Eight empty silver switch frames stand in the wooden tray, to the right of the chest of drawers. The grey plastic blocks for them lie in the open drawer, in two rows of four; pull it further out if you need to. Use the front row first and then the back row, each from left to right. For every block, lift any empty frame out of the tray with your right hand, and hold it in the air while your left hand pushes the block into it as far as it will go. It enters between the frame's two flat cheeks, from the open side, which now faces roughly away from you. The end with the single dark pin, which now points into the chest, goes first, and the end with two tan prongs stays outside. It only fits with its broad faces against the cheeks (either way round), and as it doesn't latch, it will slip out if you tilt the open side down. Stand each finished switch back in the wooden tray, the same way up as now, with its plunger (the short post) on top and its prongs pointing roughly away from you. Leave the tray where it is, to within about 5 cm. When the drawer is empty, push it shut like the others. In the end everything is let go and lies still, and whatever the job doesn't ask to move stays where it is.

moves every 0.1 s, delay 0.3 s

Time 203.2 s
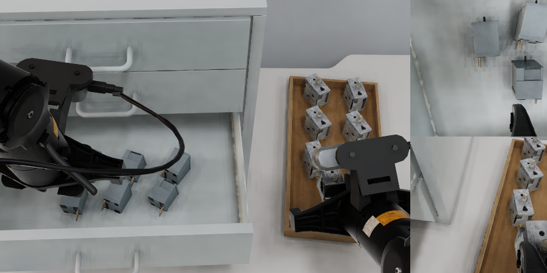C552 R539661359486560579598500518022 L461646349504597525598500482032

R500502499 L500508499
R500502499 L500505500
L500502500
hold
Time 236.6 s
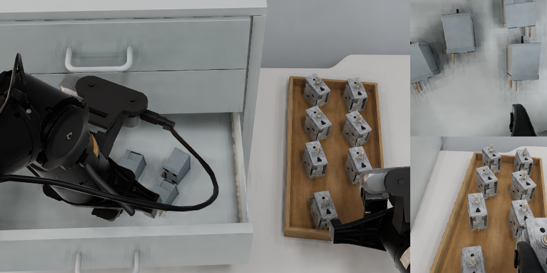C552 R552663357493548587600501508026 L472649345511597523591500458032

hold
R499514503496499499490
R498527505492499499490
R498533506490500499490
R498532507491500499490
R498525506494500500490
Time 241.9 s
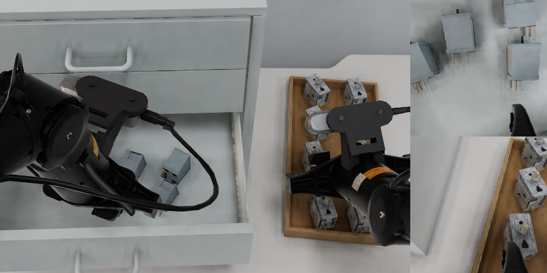C552 R540669374486564576598500518041 L472649345511597523591500458033

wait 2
R497507506497499499500 L500508503499499501500
R495513510494499499500 L501514506498499501500
R496514510494499499500 L500516506
R498514508495500499500 L500515506498500501500
R500512506497500500500 L500512506
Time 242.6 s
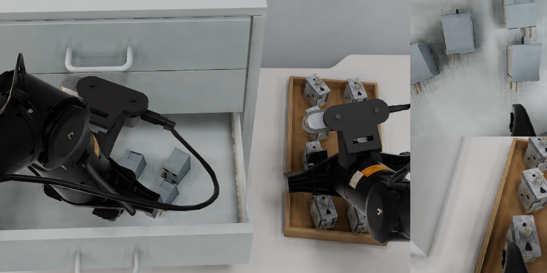C552 R540669375486564575598500518041 L472649345511597523591500458033

R500511506 L500510505
R501508504 L500507504499500500500
R501507504 L500506503
R501506505 L500506503
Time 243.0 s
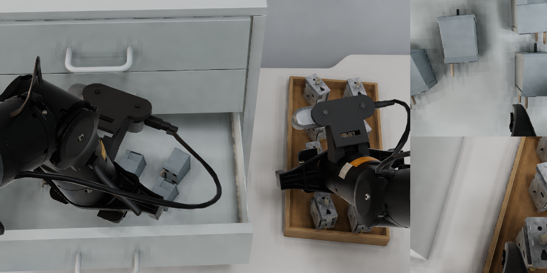C552 R538674378485569571598499521041 L472655347509598520591500459033

R501507505 L500507503499501501500
R502506505 L501507503
R502503505 L501505502
R503500504 L500502501
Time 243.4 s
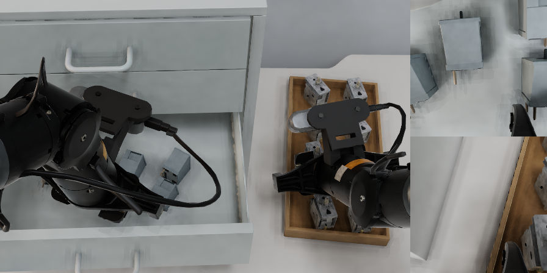C552 R537677379485570570598500521041 L472657349508598520592500460033

R503498504
R503498504
R503497504
R503497503
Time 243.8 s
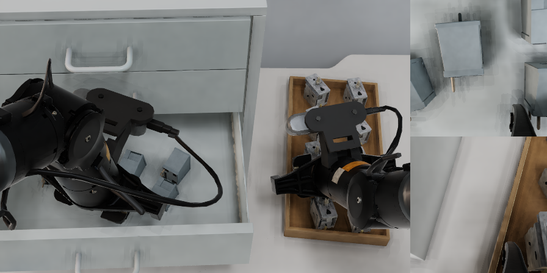C552 R537679379485570570598500521041 L472659349508598519592500460033

R503497503
R503498503
R503498503
R503498503
R503498503
R503498503
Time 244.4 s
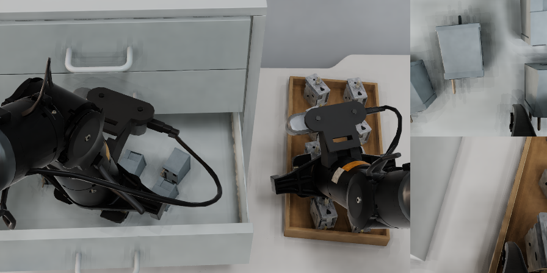C552 R537679379485570570598500521041 L472659349508598519591500459033

R503498503
R502498502
hold
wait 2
R501499500500500500460 L500500500499500500467
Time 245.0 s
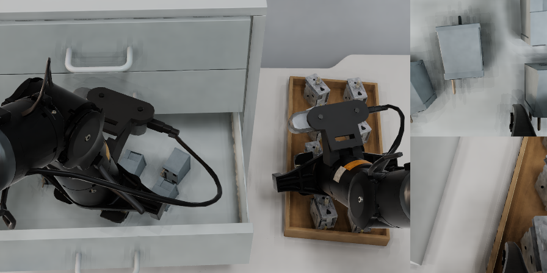C552 R537679380485569571598500520041 L472659349508598519591500459033

R501499500499500500460 L500501499499500500467
R500499500500500500474 L500501499499500500481
R500500500500500500475 L500501498499499500482
R500499500500500500475 L499500498499499500482
R500499500500500500475 L499501498
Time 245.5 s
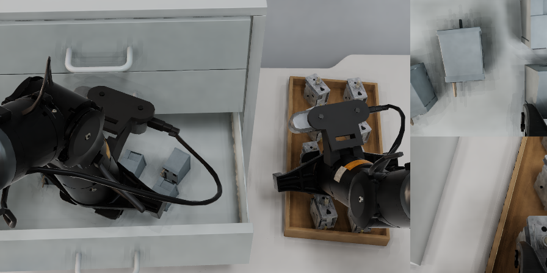C552 R538679380485569571598500520025 L473659350508598519591500459019

R500482498502500500490 L501482491502500499490
R501464497505500501490 L502464483504500498490
R501447491511498500490 L500452477506501498490
R501439486515496499490 L499450474506503499490
R499444482516493496490 L497462478505507502490
R495450480516490493490 L495471485505511505490
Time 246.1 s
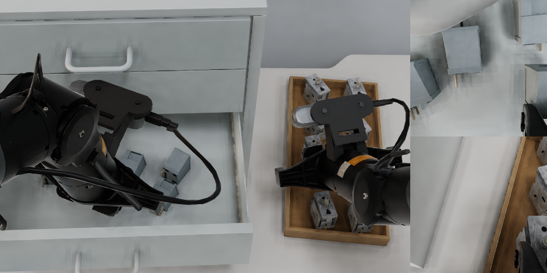C552 R538675380485568572598500520025 L473655349509597521591500459019

R493463483513491493490 L494483488503511506490
R488467481513489492490 L493487490503514509490
R485466478514487491490 L492486492504517510490
R486472481511489492490 L493488493503514509490
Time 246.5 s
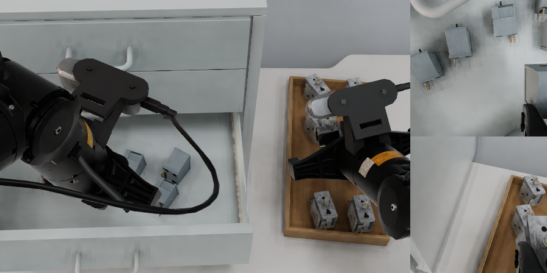C552 R539657376483556581597494524025 L473640344513595529589502454019

R482472481512488492490 L494487494504515509490
R478471479513487492490 L494485495505516509490
R480476481511489494490 L495486495504514508490
R476476480511488494490 L495485495504515508490
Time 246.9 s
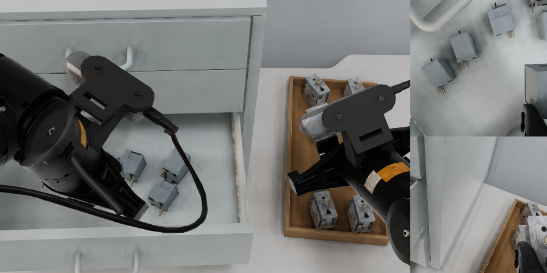C552 R535646369477546586592481535025 L471637343509595531579512439019

R473475478512487494490 L495484495505516509490
R476479480511489495490 L495485496505514508490
R473478478512488495490 L495484496505515508490
R471478476512487495490 L495484496505515509490
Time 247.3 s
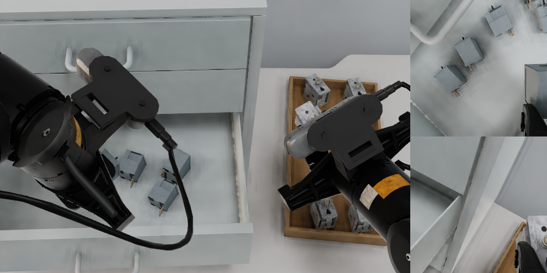C552 R529639364469538587585470543025 L470634342507594533567520428019

R472480478511488495490 L495485496504514509490
R470480477511487496490 L495485496504515509490
R469481475511487496490 L495484495505515509490
R470482475511487497490 L496485495505514508490
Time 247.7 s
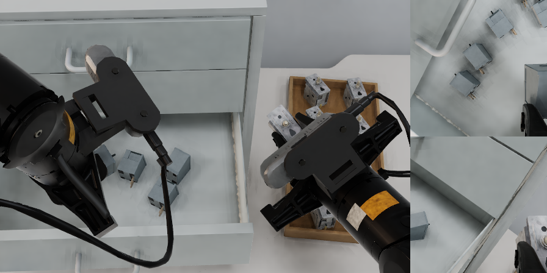C552 R520633358460530586577460550025 L469630342506593537552529420019

R469482473511487497490 L496485495505514509490
R468482472511487497490 L495486494504514510490
R468483472511487497490 L495487494504514510490
R468483470511486498490 L495487494504514509490
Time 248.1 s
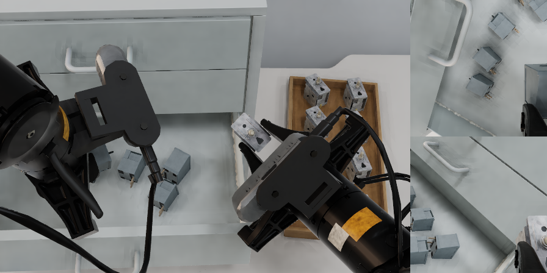C552 R511628351449523583568452555025 L468627342504591541536537414019

R468484468511486499490 L495486495505514509490
R468483467511486499490 L495486494505514509490
R468484466511487499490 L495488494504514510490
R469484466511487500490 L495489493504514510490
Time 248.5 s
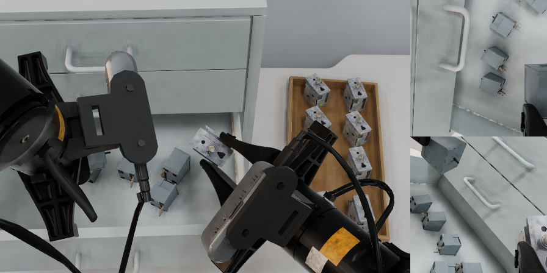C552 R500623343438516577558443559025 L467624341503590544518543412019

R469484465511487500490 L495490493504514510490
R479489475507490500490 L495493493502509508490
R489493485504495500490 L495493493503511509490
R496496493502498500490 L494491492504515512490
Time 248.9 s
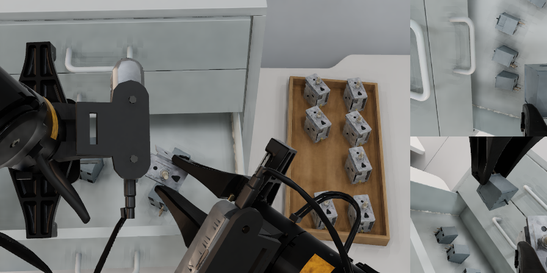C552 R490620335428509569549437560025 L467620341503588548503548412019

R499496497 L494488491505519514490
R500496497 L494487491506520515490
R500496497 L494488491506520515490
R500496497 L495488491506520515490
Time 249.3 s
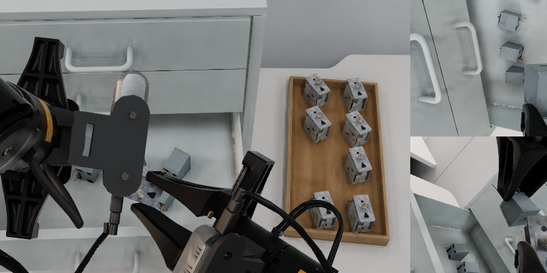C552 R485618329423506563544433560025 L466617340502585552484552416019

R500496497 L495489492507520515490
R500496497 L496489492507520515490
R500497497 L499490493507519515490
R500498498 L503492493507518514490
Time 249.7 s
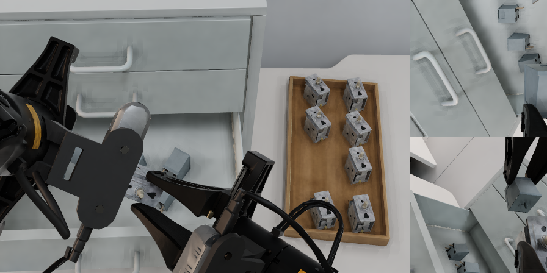C552 R485618329423506563544433560025 L465613338502582557457552426019

L506496494505513509490
L507500495503507505490
L507502496502504503490
L507503496502502502490
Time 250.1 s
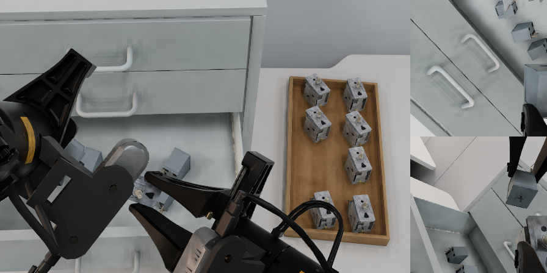C552 R485617329422505563544433560025 L464611337502579562438549439019

L507505496
L508506497501501502490
L506506498
L504506498
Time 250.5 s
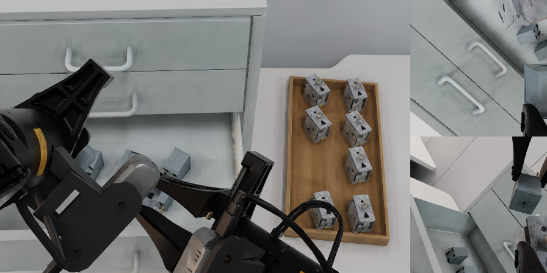C552 R485617328422505563544433560025 L467610336503577564432548445019

L502505498
L501504499
L500504499
L500504499
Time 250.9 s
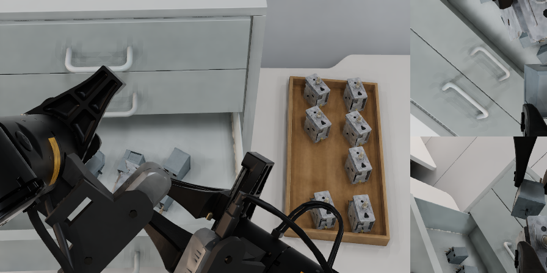C552 R485617328422505563544433560025 L469611335503576564430548446019

L500504499
L500504499
L500504499
L500504499
L500503499
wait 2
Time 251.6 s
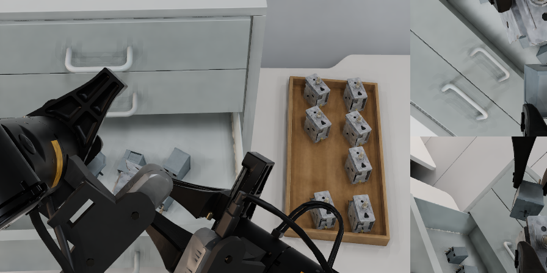C552 R485617328422505563544433560025 L469611335503576564430548446019

hold
L504500498501500500490
L509501497502499501490
L511502498
L511504499
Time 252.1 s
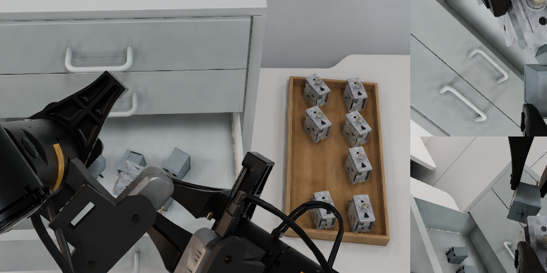C552 R485617328422505563544433560025 L469612335502576564430547446019

L506503500
L504500501
L502496502501499499490
L502493503501498498490
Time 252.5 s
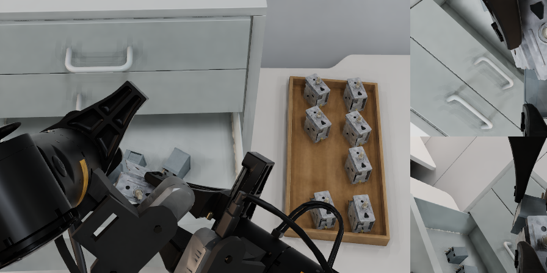C552 R485617328422505563544433560025 L473613334502575566430548447019

L501494501502494492490
L500496500504490486490
L500498498505489484490
L499498497505490485490
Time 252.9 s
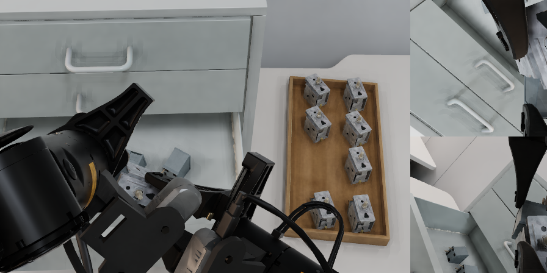C552 R485617328422505563544433560025 L474614335502575566431549446019

L499497496505492486490
L499497496504493487490
L499496497503495491490
L499495498502497494490
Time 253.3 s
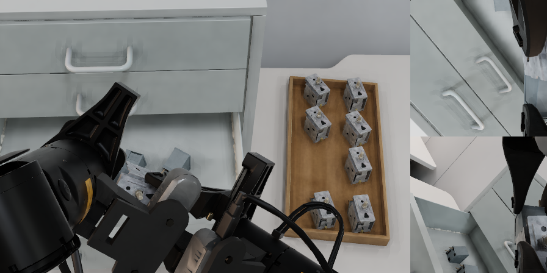C552 R485617328422505563544433560025 L474615334504572569445559441019

L499494498501499497490
L499494499
L499494499
L499494499
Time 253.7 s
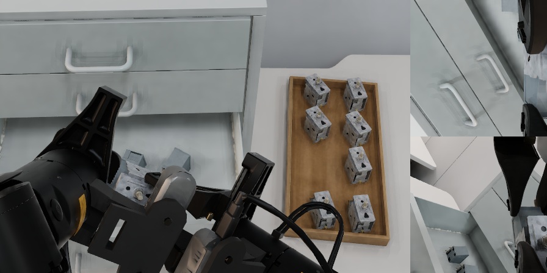C552 R485617328422505563544433560025 L474616334506570571454565440019

L499494499
L499494499
L500495499
L500496499
L500498499
L500498500
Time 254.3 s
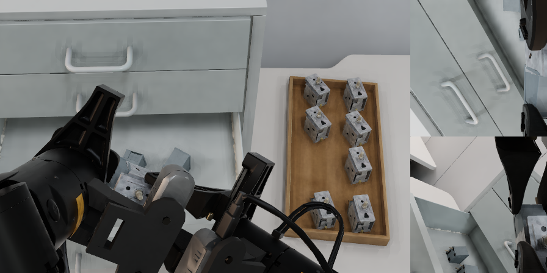C552 R485617328422505563544433560025 L474615334507570571454566440019

L500498500
L500498500
L500498500
L500498500
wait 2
L500498497
L500498494501499499490
L499498493
L499500493
L498502496
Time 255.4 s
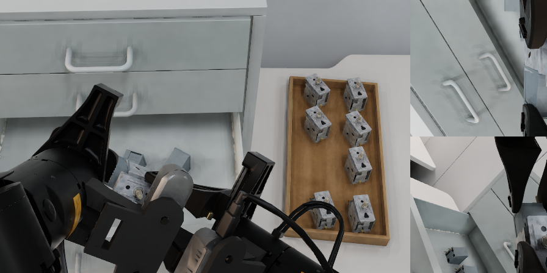C552 R485617328422505563544433560025 L474614333507570571454566440019

L500502496
L503504497499502498490
L505506498497505496490
L507507500497505495490
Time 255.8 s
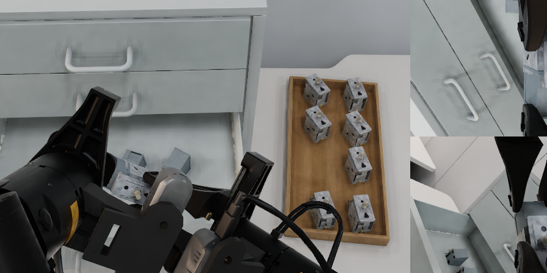C552 R485616328422505563544433560025 L474614332508569572456567441019

L509508500497505496490
L509508501497504497490
L509508501497504497490
L508507501498503498490
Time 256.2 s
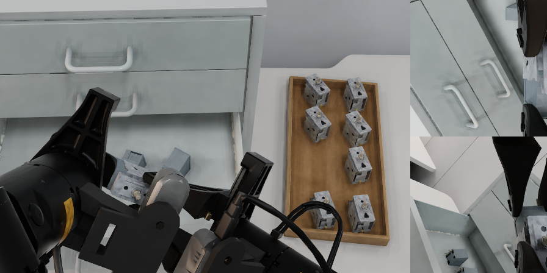C552 R485616328422505563544433560025 L475614332513570570456568441019

L507506501
L506505500
L505505500
L505505500
